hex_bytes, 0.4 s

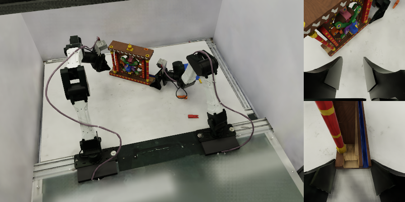R 9 1126 1060, -90 27 35, 36 1 93, 72. L -244 948 1005, 79 46 40, 45 0 -89, 46. Camera 1148, 0 78 62, 100 0 0

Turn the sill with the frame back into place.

7F17787DD748813842A10800800800800800800764
